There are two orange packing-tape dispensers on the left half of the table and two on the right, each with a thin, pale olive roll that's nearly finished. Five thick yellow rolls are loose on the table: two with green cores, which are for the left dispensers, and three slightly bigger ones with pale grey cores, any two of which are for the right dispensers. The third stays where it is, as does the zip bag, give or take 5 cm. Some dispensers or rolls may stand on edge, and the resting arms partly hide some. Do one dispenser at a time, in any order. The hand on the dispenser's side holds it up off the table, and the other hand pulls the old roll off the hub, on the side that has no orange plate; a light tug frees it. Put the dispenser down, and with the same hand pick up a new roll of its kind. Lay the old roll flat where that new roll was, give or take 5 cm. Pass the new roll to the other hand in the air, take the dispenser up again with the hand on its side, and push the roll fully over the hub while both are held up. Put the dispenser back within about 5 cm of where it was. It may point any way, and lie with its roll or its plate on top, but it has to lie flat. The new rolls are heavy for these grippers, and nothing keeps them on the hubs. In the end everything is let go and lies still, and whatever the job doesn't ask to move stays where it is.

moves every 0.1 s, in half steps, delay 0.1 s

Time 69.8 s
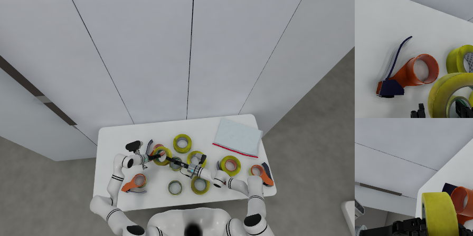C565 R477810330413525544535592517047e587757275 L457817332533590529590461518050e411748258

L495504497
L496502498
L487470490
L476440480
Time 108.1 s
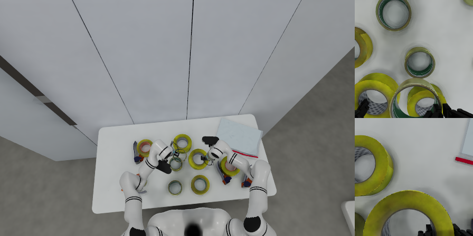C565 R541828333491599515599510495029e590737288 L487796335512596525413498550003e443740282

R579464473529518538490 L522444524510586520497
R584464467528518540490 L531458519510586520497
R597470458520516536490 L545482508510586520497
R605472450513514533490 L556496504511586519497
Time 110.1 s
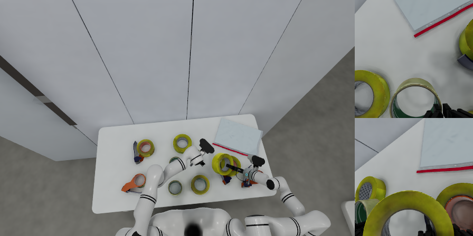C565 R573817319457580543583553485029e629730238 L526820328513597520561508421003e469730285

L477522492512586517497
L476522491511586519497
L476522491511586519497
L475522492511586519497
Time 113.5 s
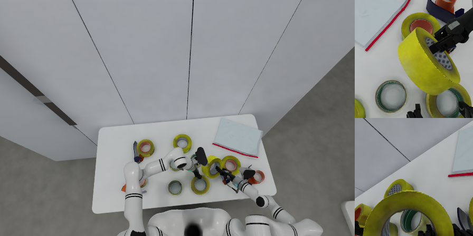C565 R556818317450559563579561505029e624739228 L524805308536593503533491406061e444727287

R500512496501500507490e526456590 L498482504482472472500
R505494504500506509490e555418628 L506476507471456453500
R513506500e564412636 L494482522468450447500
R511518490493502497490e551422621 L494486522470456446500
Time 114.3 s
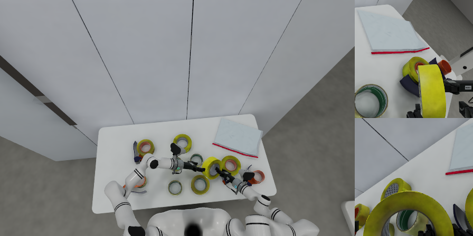C565 R556822316450558564578562506029e623741228 L527800313578563506553440441061e425748270

R494494499e528450586 L550532502
R492494498e528450586 L544528501
R492492498e528450586 L525514499
R494494499e528450586 L512502497
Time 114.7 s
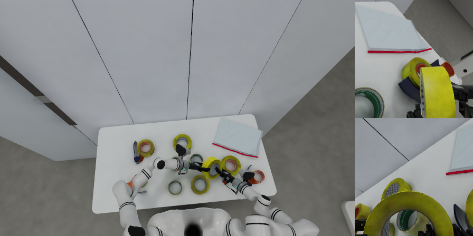C565 R556822316449558564578562506029e623741228 L535806314578562507554438442061e432751271

R496496500e528450586 L504498500501502498460
Re528452586 L504498500501502498460
Re528452586 L503498499500500500460
Re528452586 L503498499500500500460
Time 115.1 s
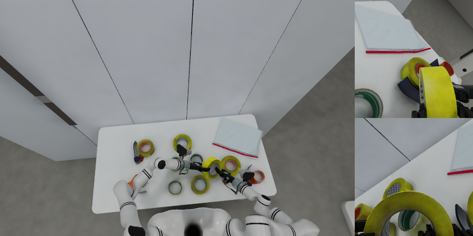C565 R556821316449557564578562506029e623741228 L536806314578562506553438442047e432752271

Re528452586 L503498499500500500460
Re528452586 L503498499500500500460
Re528452586
Re528452586
Re528452586
Re528452586
Re528452586
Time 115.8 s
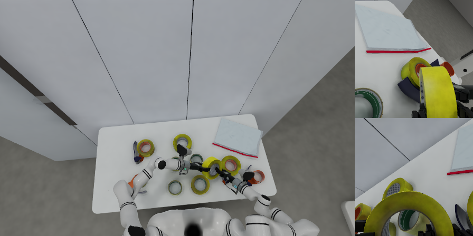C565 R556821316449557564578562506029e623741228 L536806314578562507553438442047e432752271

R498500499500500500530
R498500499500500500530
R500500500500500500525
R513510500499502497507
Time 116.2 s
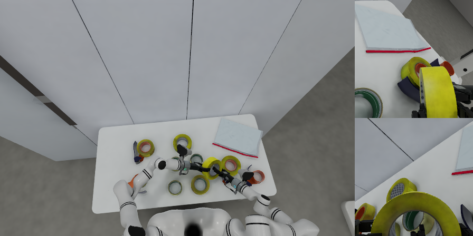C565 R554820316447556564577564508054e623741228 L536807314578562506553439442047e432752271

R513510500
R507506499
R503504499
R519484478
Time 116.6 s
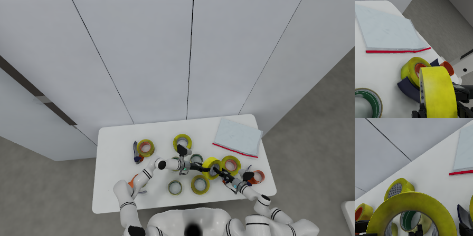C565 R555821316448557564577563507057e624740228 L536806314578562506553439442047e432752271

R535466459
R547472467494500490505
R551482480488500483505
R559504506479500466500
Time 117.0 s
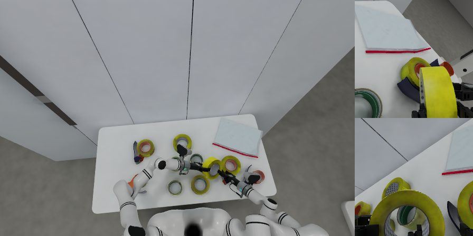C565 R563816310451561562580560504060e627731227 L536806314578562506553439442047e432752271

R566524525472500451500
R559520526480500449500
R553522514486504451500e463432666
R558526476495500460500
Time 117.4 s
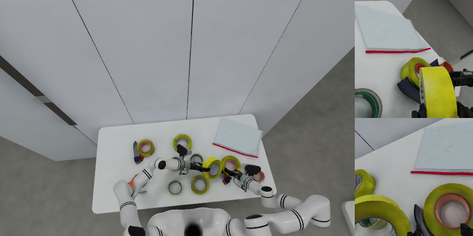C565 R576821314476583551594532492061e630715249 L536806314578562506553439442047e432752271

R573524448506492463500
R577528408509494476500
R569522391512488484500
R575524383513488486500
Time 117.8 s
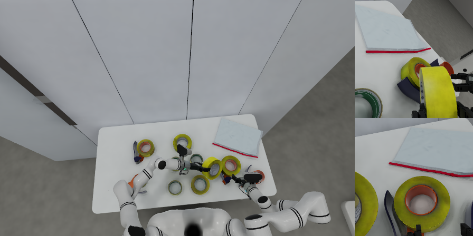C565 R589824302492582556600510500061e630715248 L536806314578562506553438442047e432752271

R577524388515486487500e496500336
R566522407510490489500e485498373
R556520429504494491500
R528508469503496495500
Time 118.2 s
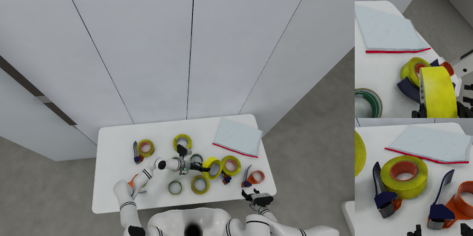C565 R602828283492577563600502509061e630715222 L536806314578562506553438442047e432752271

R512506488
hold
hold
hold
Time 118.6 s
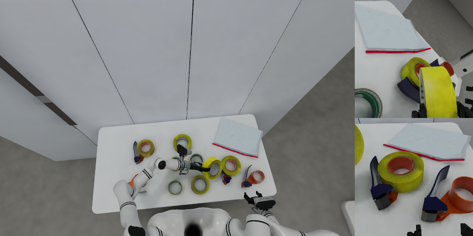C565 R605829280493577564599500511061e629716220 L536806314578562506553438442047e432752271

R498514523
R493526548
R490530555
R490532544
R495532533e493540510
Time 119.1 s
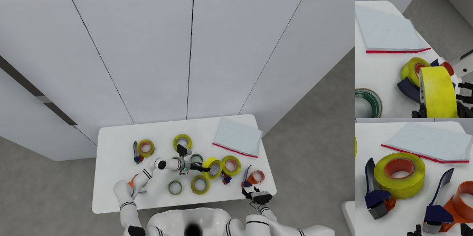C565 R603834288493577564599500510061e629722223 L536806314578562506553438442047e432752271

R497530530e492536507
R499518517
R499506506
R500502500501500498460
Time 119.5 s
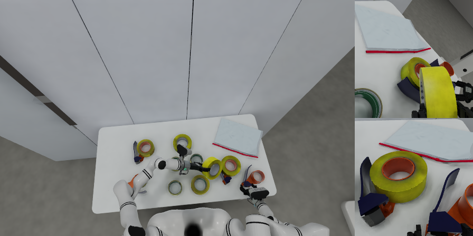C565 R603839293493577564599500510061e628727224 L536806314578562506553438442047e432752271

R500500500501500498460
R498500499500500500460
R499502497499500502460
R499500497500500500460
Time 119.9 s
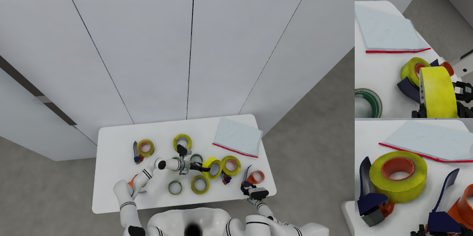C565 R603839293493576564599500510051e628727224 L536806314578562506553438442047e432751271

R501470498 L508492497513504510490
R500438500501498498490 L515486492526508521490
R509420513509474482490 L525472485542514529490
R513418519515454469490 L525468485550516535490
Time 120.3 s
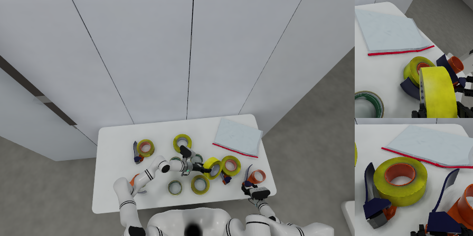C565 R603831293493576564599497515051e630720225 L537805313571569512559451436047e432749274

R502432529518438467490 L523476475543514516490
R486448535518426467490 L515490467532510498490
R466468539516420470490 L502504459517500477490
R451482543513420477490 L502498454512496461490
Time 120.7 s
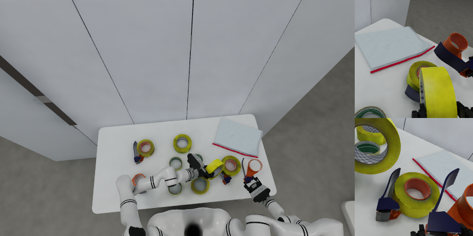C565 R600818299477571567578472557051e631709231 L541802308568569527557474422047e432748273

R439490544509418480490 L488482464502490450490
R438490548509418480490 L480466473494486442490
R438490546508418477490e484486585 L469458490493484439490e434484449
R440488542510418474490e476484579 L465462495490484442490
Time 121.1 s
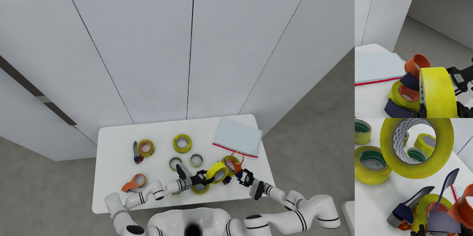C565 R586816306451573548528461587051e629705251 L540796300587538532548454426047e419756255

R446484548512418470490 L470470497496490458490
R443482542509418471490 L482476496499494469490e497486516
R444482538512418470490e456484574 L493486497501498485490e502492514
R444482538512420470490 L498494499
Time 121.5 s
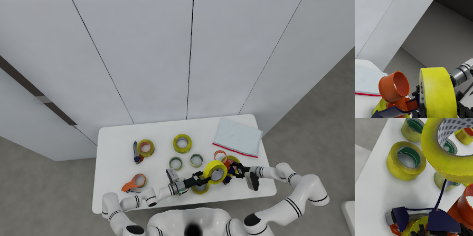C565 R575814313447582521465456583051e622700268 L535791300591514538538437432047e414753255

R443478542512420470490 L501494498
R444478540512418470490 L502494496
R446476539512418470490 L502494496
R448474540514418471490 L502494496
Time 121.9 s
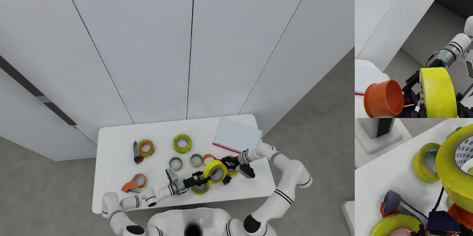C565 R565810321461592499417465543051e609698283 L535791300591514538538437432047e414753255

R450474540513418473490e421512555 L501494498e500508487
R450472540513418473490e417518549 L500496500e499510484
R445468541513420477490
R447466541511418476490
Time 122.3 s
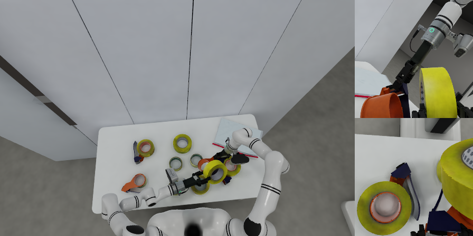C565 R555805328484598491403483482051e592700294 L535790300592513538537438431047e414753254

R454468542512420475490
R454466542513422477490e417514516
R465474532511438481490e445518509
R466480520506456487490
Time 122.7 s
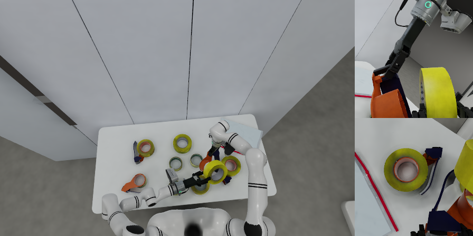C565 R547799337506600498429502430051e574700299 L535790299592513538537438431047e414753254

R482490509503476495490
R496496505
hold
hold
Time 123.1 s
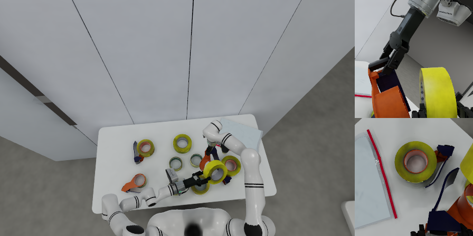C565 R544797339510600500440506420051e569701300 L535790300592513538537438431047e414754254

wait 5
L493512510
L485524522498500499490
L485526522
L488520516
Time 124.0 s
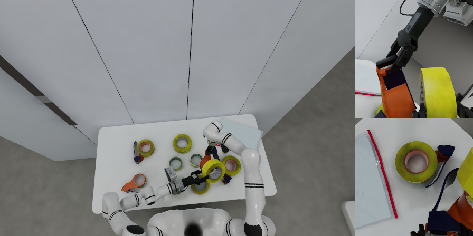C565 R544797339510600501440506420051e569701300 L533794303591514538537436433047e415753256

L492514512498500499490
L494512513496498500490e503508495
L498502513492496498490e498510486
L498498513487492498490
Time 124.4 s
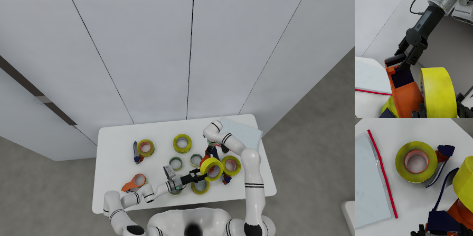C565 R544797339510600501440506420051e569701300 L531797305591514538538434435047e416753257

L502494505486492498490
L502492501484492497490
L501494503483492499490
L501494503484492497490
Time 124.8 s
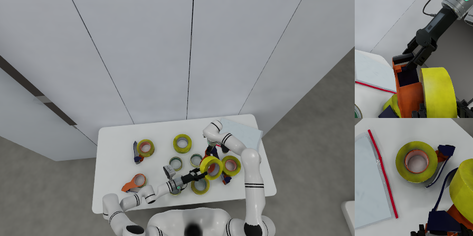C565 R544797339510600501440506420051e569701300 L531796307589518542541427445047e415754253

L499496502486492498490
L501498503486492498490
L501498503484494497490
L498500504484494497490
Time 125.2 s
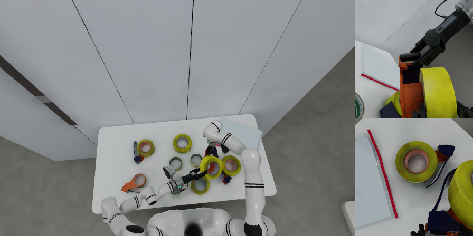C565 R544797339510600501440506420051e569701300 L531797308587522545543421456047e415756250

L490512506492496498490
L488524507
L485528508
L484524510
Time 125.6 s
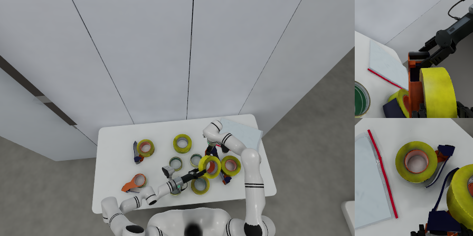C565 R544797339510600501440506420051e569701300 L529800309586523546543418462047e415756251

L486520511
L489520510
L495510506
hold
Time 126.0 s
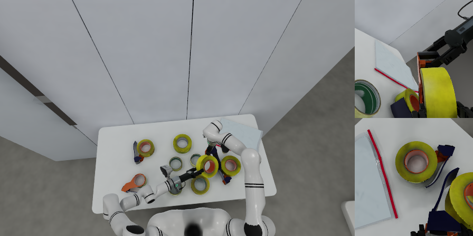C565 R544797339510600501440506420051e569701300 L527804311586523546543418461047e415754254

hold
hold
L501500498500500500516
L501500498500500500516
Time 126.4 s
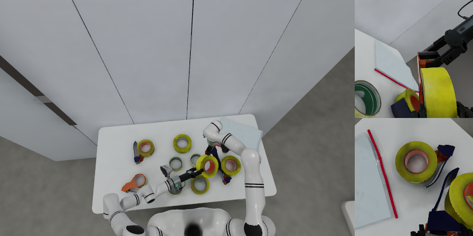C565 R544797339510600501440506420051e569701300 L527804311586523546543419461047e416754254

L501500498499500502513
L496508498
L496506500
L496506500
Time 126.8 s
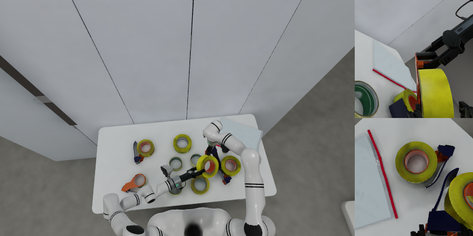C565 R544797339510600501440506420051e569701300 L527803311586523546543419461061e415754254

L496504500
L471496486
L449486472
L419496470491496509468
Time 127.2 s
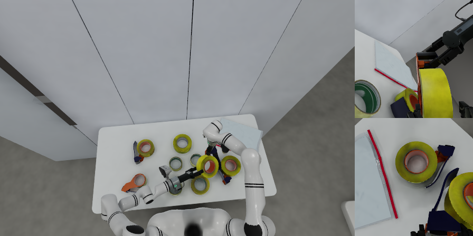C565 R544797339510600501440506420051e569701300 L524803309586523546543419461061e412752252

L402504474483492518468
R527508490499488493490e515514501 L383518485470486530481
R555518482496476485490e529518500 L376528490461482539500
R587530466493466477490 L375530492459482545500
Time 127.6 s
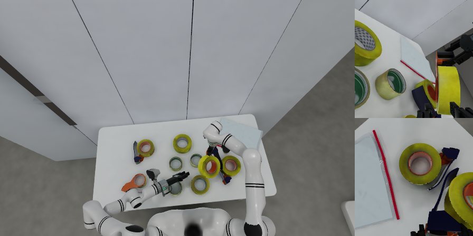C565 R548798338513599501446508416051e572702300 L503805305577545546559422479030e400740245

R602534462492458474490 L376532490459484545500
R617536458491454472490 L375532492463486546500
R618536461492454470490 L376530495463488549500e495458538
R615540457492452470490e561532487 L380528496463488549500e507466554
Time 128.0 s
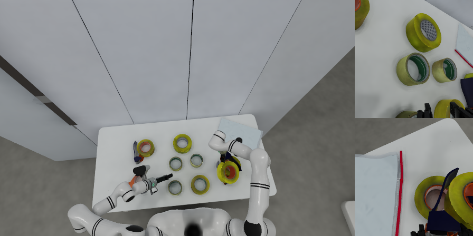C565 R569805331531595504476512404051e581704299 L476813302550579534582444510030e394729244

R614542456491452472490e565544484 L380530496462486548500
R611546453490454473490 L379528503465490550500
R612546456493454472490 L384526503466490548500
R609554456495456473490 L413522501472492535500
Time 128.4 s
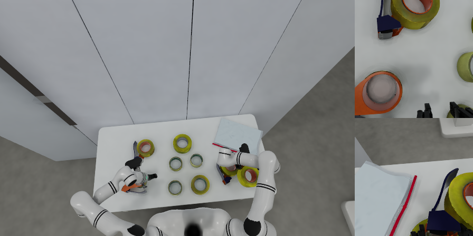C565 R592814324547587514514509401051e592711295 L450820300515598512594482530030e398723257

R605562457494456475490e556566467 L439516502479496526500
R589568460495462478490e557580458 L472508502490498513500
R579568460498470481490 L496500503
R546558473498482490490
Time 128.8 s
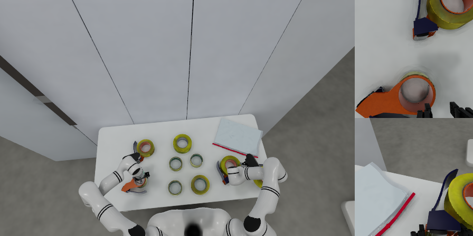C565 R611827318555579529544503410051e601723289 L439823301500600500594500534030e403722265

R526548482496492494490
R510542498e508550473
R510540498e507550472
R508522497
